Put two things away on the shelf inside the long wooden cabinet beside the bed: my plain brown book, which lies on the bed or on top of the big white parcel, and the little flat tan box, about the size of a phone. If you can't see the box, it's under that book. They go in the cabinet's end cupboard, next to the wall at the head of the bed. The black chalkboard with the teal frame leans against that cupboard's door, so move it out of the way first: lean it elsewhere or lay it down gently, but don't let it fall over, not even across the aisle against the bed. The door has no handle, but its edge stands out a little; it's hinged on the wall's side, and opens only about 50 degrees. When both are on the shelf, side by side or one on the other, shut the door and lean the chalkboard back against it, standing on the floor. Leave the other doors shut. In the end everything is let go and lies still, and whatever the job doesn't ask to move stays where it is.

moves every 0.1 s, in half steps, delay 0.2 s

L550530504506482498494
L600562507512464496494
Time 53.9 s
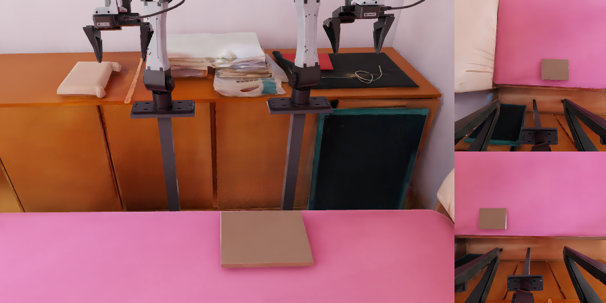C537 R439590456505590457400504497098 L578588461503587451400502496098

L639588522516452494490
L647594529516448492493
L643590542516452492490
L636588552514452490493
L630590572516452492491
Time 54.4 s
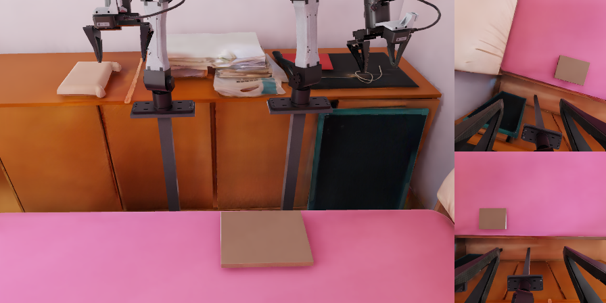C537 R439590456505590457400504497098 L598602466515592463405503470085

L621592586518452493494
L609590599518454495490
L599592609518454497493
L580592621518454499490
L568592628518454501494
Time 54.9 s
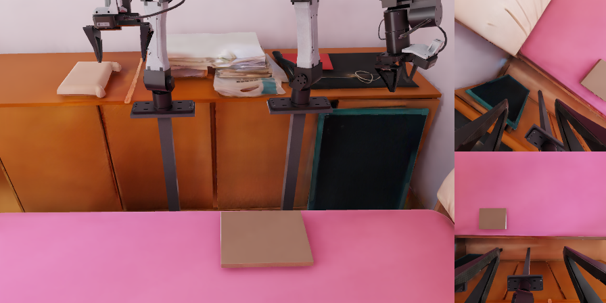C537 R439590456505590457400504497098 L621622484525595482421510439071

L548592636520454503490
L536592641520454503493
L514592644520454505490
L499590648520454507493
L480588645520454509490
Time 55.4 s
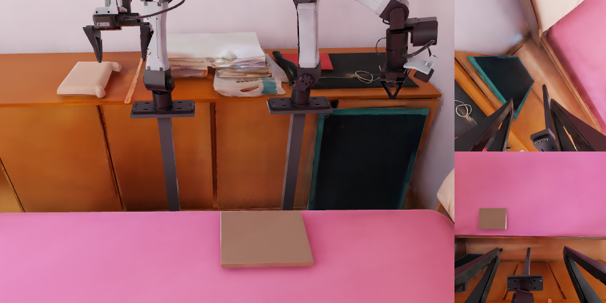C537 R439590456505590457400504497098 L631642511524597503446516417056

L466586645520454509493
L442584638518454513490
L426582632518454513493
L414576617516458514490
L409572603514462514493
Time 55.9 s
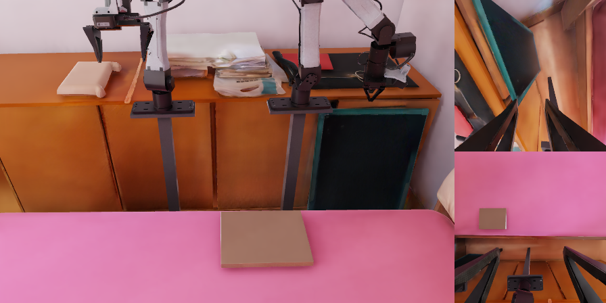C537 R439590456505590457400504497098 L623660540511597519476522405041

L421566590512474510500
L435562582510484506500
L452560577508496502500
L462558573506502500500
L482538549504508498500
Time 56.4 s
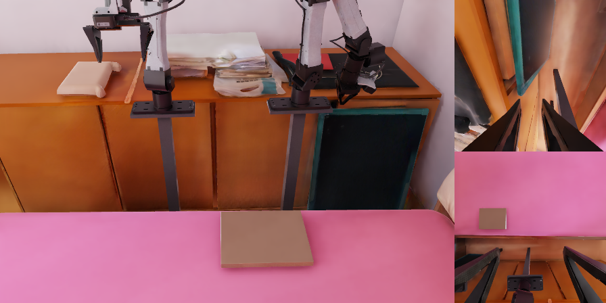C537 R439590456505590457400504497098 L605675559498597526498526403033

L499516528504510498500
L510502510502510498500
L502502502500506500500
L496502498
L494504496
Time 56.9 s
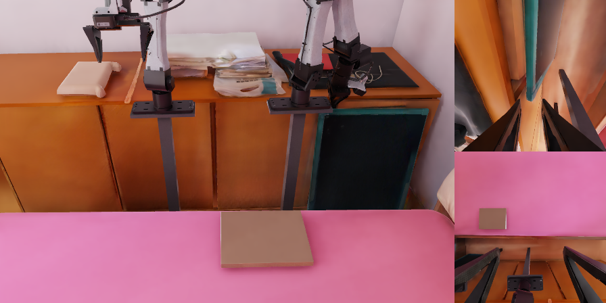C537 R439590456505590457400504497098 L602680567499596528498528404033

L492504496
L494504494
L494502496
L494502496
L496502498
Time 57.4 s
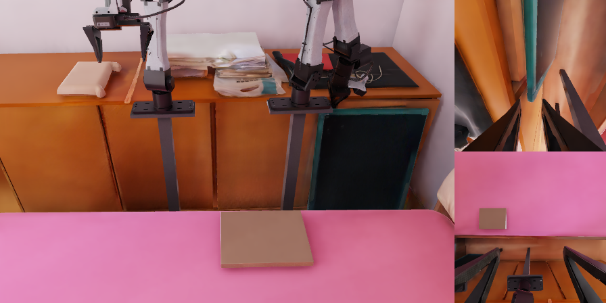C537 R439590456505590457400504497098 L602680567499596529497528404033

L496502498
L496500498
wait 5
L500506502
L502512502
L502516502
L504518504
L506518506
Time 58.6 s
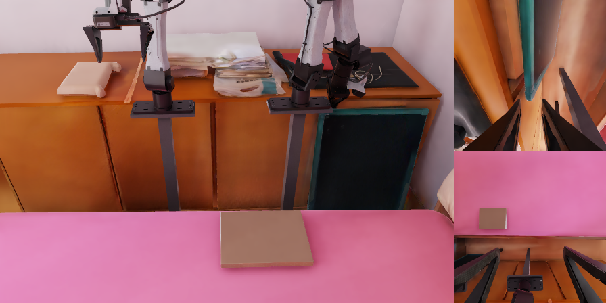C537 R439590456505590457400504497098 L601682566497596527496527404033

L508518508
L508518510
L508518510
L508518512
L508518512
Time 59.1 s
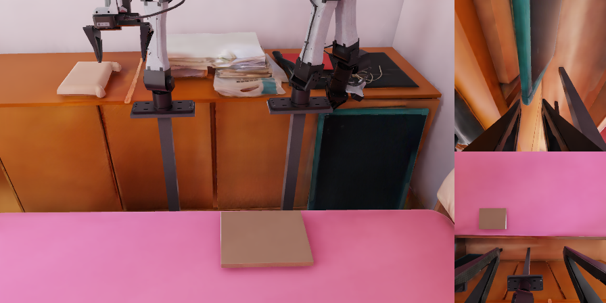C537 R439590456505590457400504497098 L600685566496596527496527404033

L508518512
L508516512
L508516512
L508518512
L508518510
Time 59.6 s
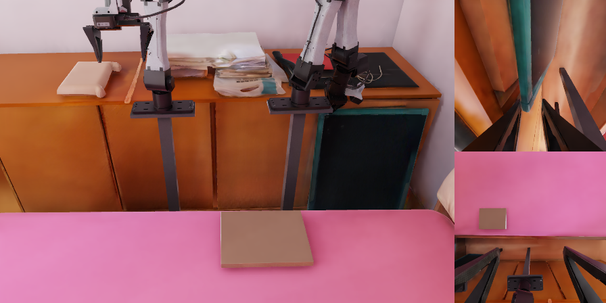C537 R439590456505590457400504497098 L600689567496596527496527404033

L508518510
L508516512
L508518512
L500500500500500500500
hold
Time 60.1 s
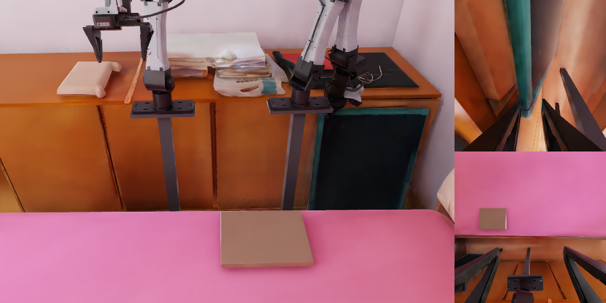C537 R439590456505590457400504497098 L600691568496596527496527404033

L500498500
hold
L504494502
L504490502
L508488506502500496500
L514488510504500494500
L514490510504500494500
L512492508504500494500
L512492508502500494500
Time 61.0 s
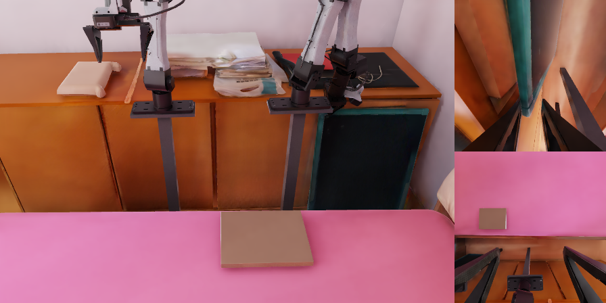C537 R439590456505590457400504497098 L600690568496596527496527404032

L512492508502500494500
L512492508502500494500
L510494508
L508496506
L504498504
L504498502
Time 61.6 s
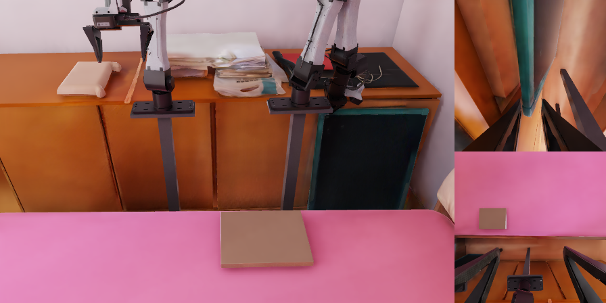C537 R439590456505590457400504497098 L601690568498596528496528404032

L504498502
L504498502
L504500502
hold
hold
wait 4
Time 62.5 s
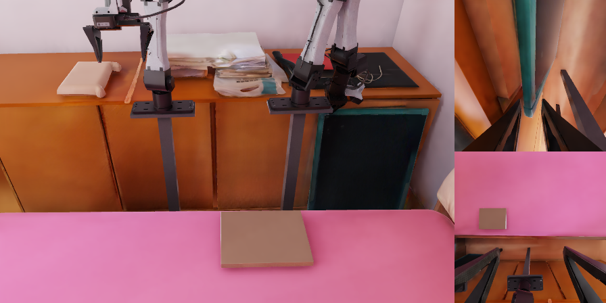C537 R439590456505590457400504497098 L602689569499596528496528404032

L498506502
L498510506
L498516506
L496522504
L496520500
L496518498
L498520500
L496518498
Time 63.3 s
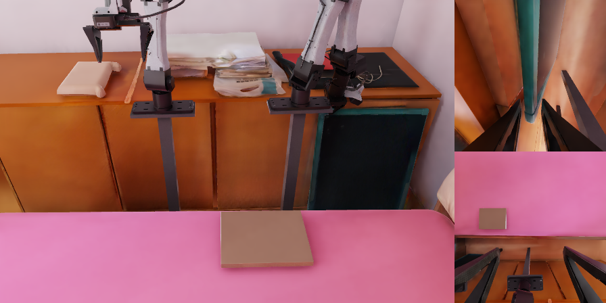C537 R439590456505590457400504497098 L602692570499596528497528404032

L494514498
L496508498
L494508498
L494508496
L494508496
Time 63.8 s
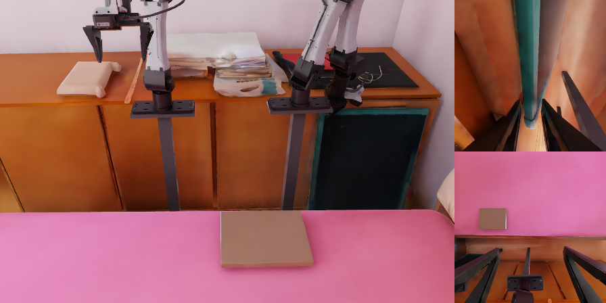C537 R439590456505590457400504497098 L602693570500596529497529404032

L494506496
L494504498
L496502498
hold
hold
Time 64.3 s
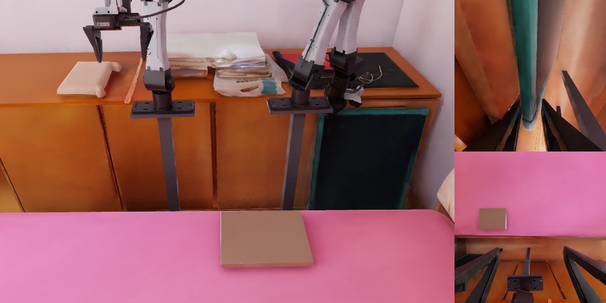C537 R439590456505590457400504497098 L602694570499596528496528404032

hold
L499504482
L499506464
L502508450
L506508444
L534510451490496500500
L555510464484492500500
L549506479484492500500
L555506484482492499500
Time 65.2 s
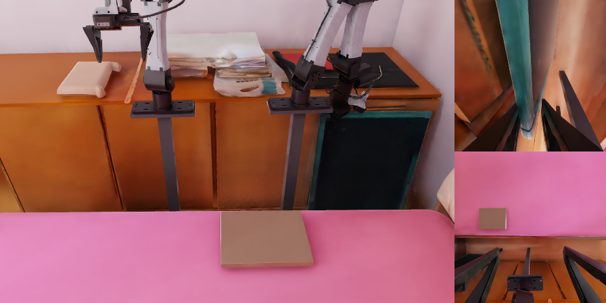C537 R439590456505590457400504497098 L605695562499596528493527404032

L551508478478494503500
L549510475478496505500
L561508476476496503500
L561508472474498505500
L553510472476498505500
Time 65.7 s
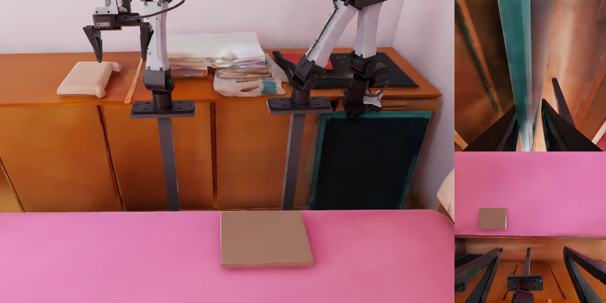C537 R439590456505590457400504497098 L619696562502598520496520402032

L553508470476498505500
L543506469478498507500
L543508471478498507500
L533506473480498507500
L523504475484498508500
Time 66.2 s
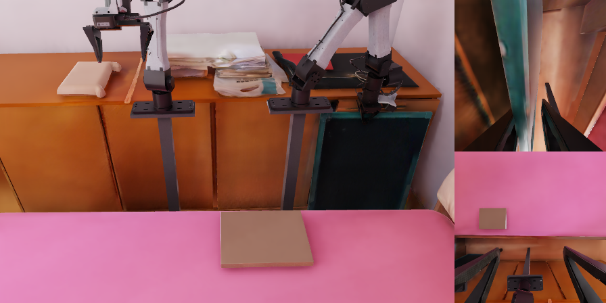C537 R439590456505590457400504497098 L635698561503600508497508400032

L515502476488498508500
L513502478492500506500
L513502480494500506500
L513502482494498504500
L512500484494498504500
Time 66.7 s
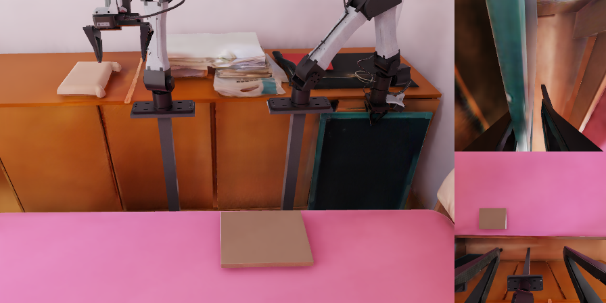C537 R439590456505590457400504497098 L641699560502600502497502400032

L512500486494498504500
L512500486496498504500
L506502486496500504489
L498502484496500504489
L496502486496500504494
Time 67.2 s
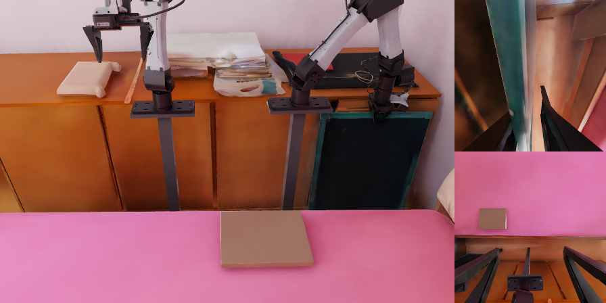C537 R439590456505590457400504497098 L645699560502600501497501400030

L496502486496500504500
L494502486496500506500
L496502486496500504500
L496502488496498504478
L496502490498498502478
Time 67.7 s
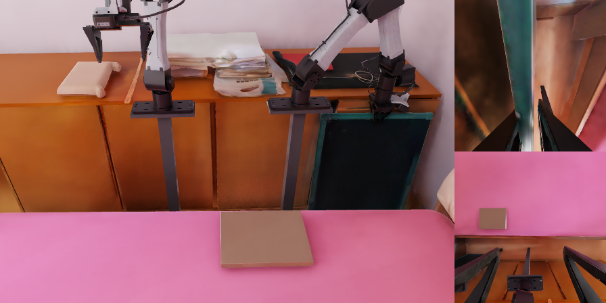C537 R439590456505590457400504497098 L645699559501600501497501400022

L496500496498500502487
L496502502502500502487
L496502506502500502487
L496502506
L496500504
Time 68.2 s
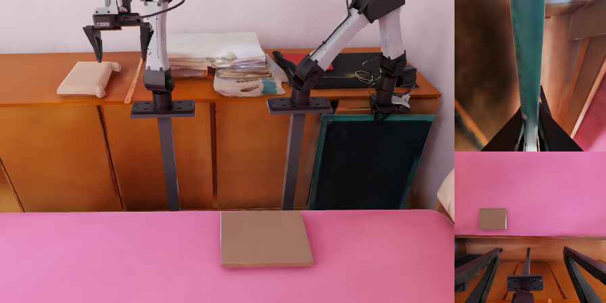C537 R439590456505590457400504497098 L645699557500600498497498400014

L498502502
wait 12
L498480492
L499462482
L499458454
L498454430
L498452432
L498452422
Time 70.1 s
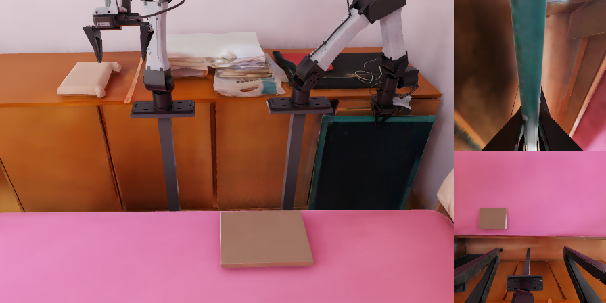C537 R439590456505590457400504497098 L645699554499600500497500400013

L503452416494496496490
L505452406492494494490
L509450398490494492490
L513450392488494492490
L517450392486494492490
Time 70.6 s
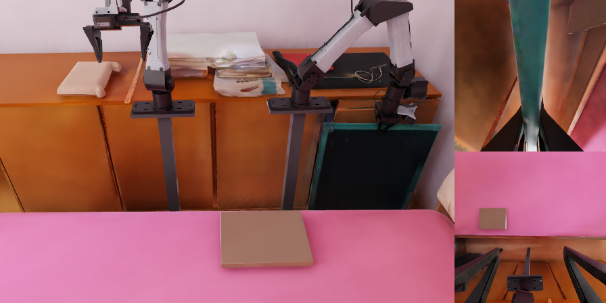C537 R439590456505590457400504497098 L643699542496600505495505400013

L519448391486494490490
L519448391486492490490
L521448399486490490490
L515448400488490490490
L509448402488490490490
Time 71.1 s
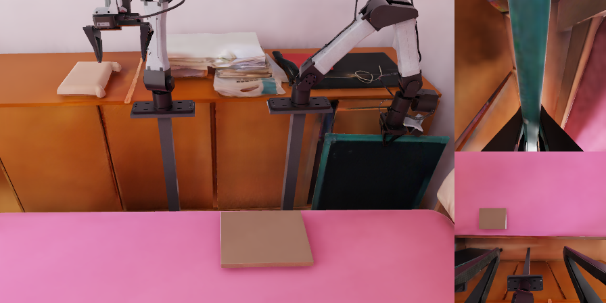C537 R439590456505590457400504497098 L641699521495600505493505400013

L512450424490490488490
L498450430490490488490
L484450429490490488490
L464448435490488490490
L450448436490490490490
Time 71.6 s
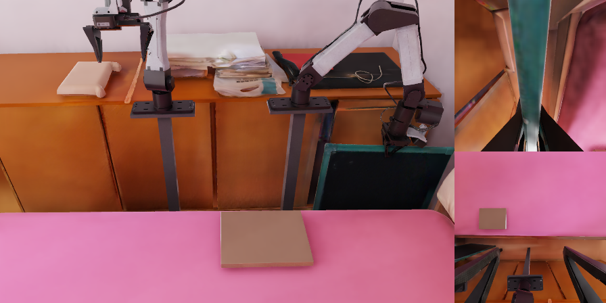C537 R439590456505590457400504497098 L637699507495600504492504400013

L466450449488490492490
L463452455486490492490
L463452459486490490490
L475452463486490486490
L463454461488492488490
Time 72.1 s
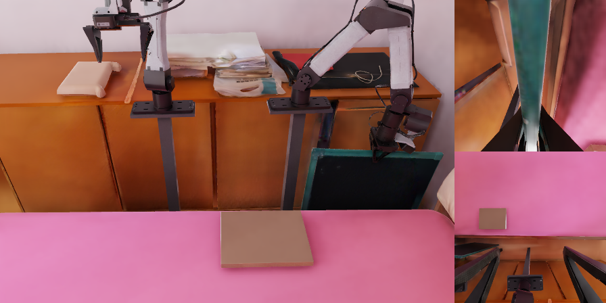C537 R439590456505590457400504497098 L624698500494600506493505400013

L455458457486494488490
L467460459486494488490
L461460459486492490490
L457464457486490490490
L465464459486490488490
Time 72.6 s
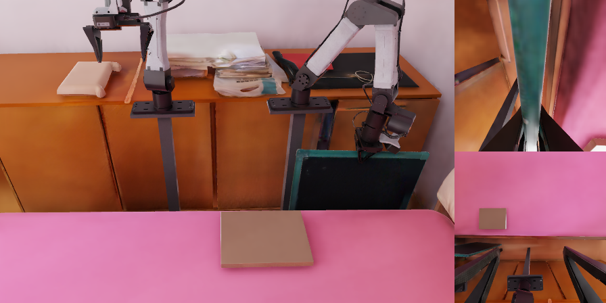C537 R439590456505590457400504497098 L611697497495600507493506400013

L457466459486492490490
L449468458486490492490
L467470463484490492490
L473472469486490494490
L475474473486490494490
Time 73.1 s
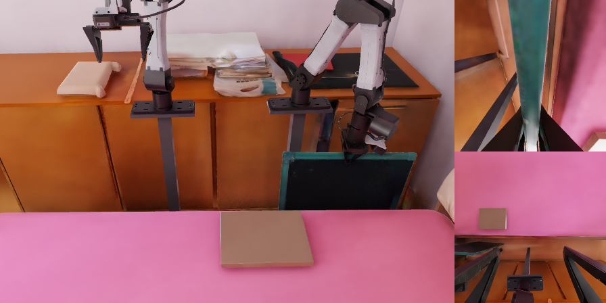C537 R439590456505590457400504497098 L599696494497600507493507401013

L473476475486490494490
L467476477486492494490
L465478477486492496490
L463478477486492496490
L463480475486492496490
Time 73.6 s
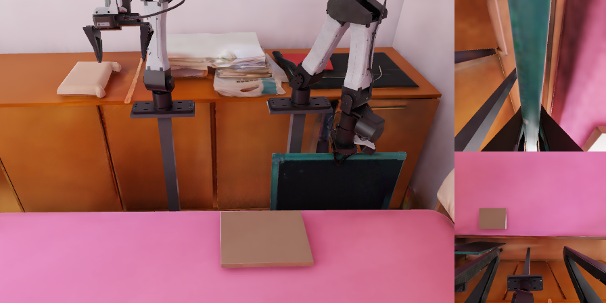C537 R439590456505590457400504497098 L591695493498600507494506400013

L463482475486492496490
L475488473486490498490
L485496474486490498490
L497498474486490498490
L501500476488492498490
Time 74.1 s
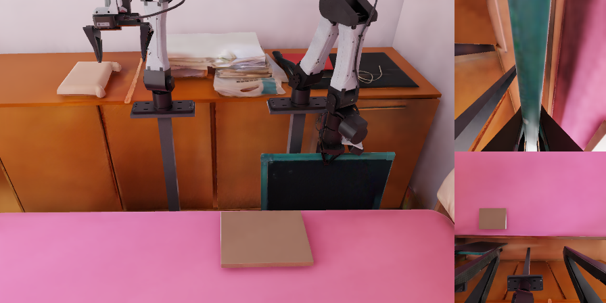C537 R439590456505590457400504497098 L582696493499600506493506400013

L503496480490494500490
L501496482490494500490
L499496482490496502514
L497494482490496502500
L495494482490496502496
